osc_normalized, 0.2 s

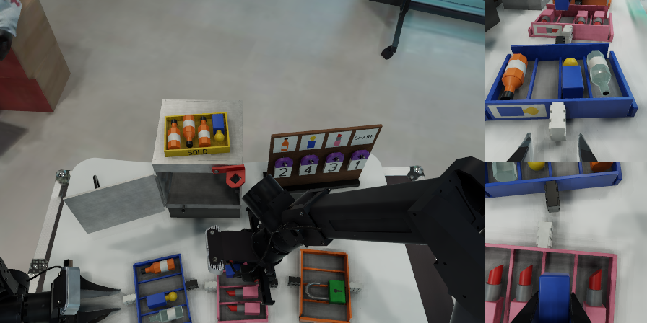R 238 -17 57, -2 48 -88, 100 8 2, 20. L 199 216 23, 18 -93 -31, -98 -19 0, 30. Camera -28 -5 780, 57 -3 -82, -4 -100 1

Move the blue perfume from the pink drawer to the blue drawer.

[-0.041, 0.158, 0.016, -0.001, -0.024, 0.072, 1.00, 0.000, 0.000, 0.000, 0.000, 0.000, 0.000, 0.31]
